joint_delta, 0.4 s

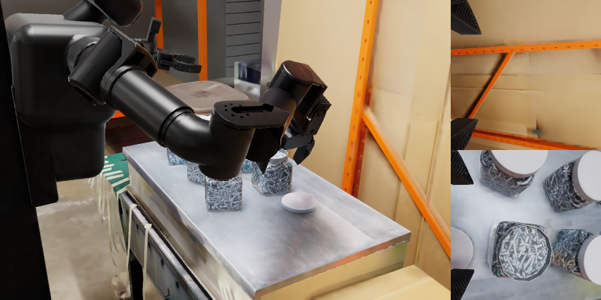R joints -49 -64 47 -115 -12 40 77, 425 -219 267, 0 43 -90, 100 1 0, 103. L joints -4 7 29 -148 -9 68 -53, 484 332 418, 94 -25 -23, -26 -96 -2, 103. Camera -245 -1157 813, 44 81 -39, 88 -48 0

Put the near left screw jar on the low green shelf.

R503463477370461571494499
